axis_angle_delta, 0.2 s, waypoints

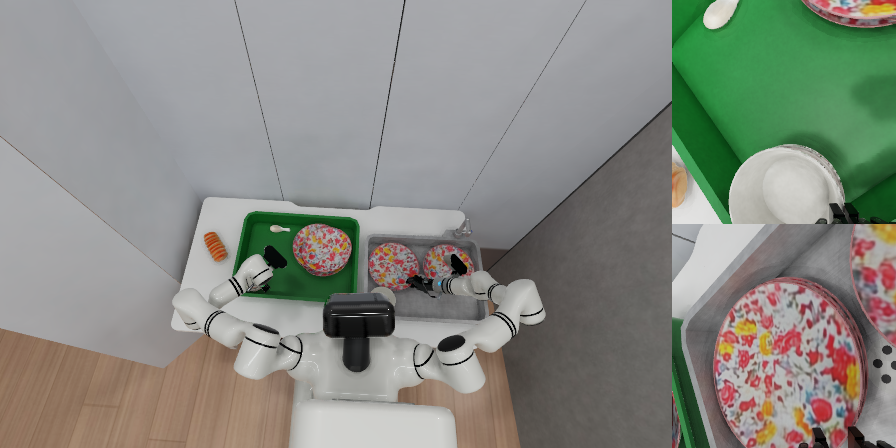R 335 -225 69, 27 55 -79, -36 -71 -61, 22. L 290 362 101, 19 21 -96, -59 -75 -29, 4. Camera -120 48 1435, 46 3 -89, 6 -100 0

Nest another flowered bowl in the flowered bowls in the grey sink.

right position: -1.0 -1.6 2.7; rotation: -0.48 -0.02 -0.88 0.8; gripper: 2.3
left position: 0.0 0.2 0.1; rotation: 0.84 -0.26 0.48 0.3; gripper: 0.0
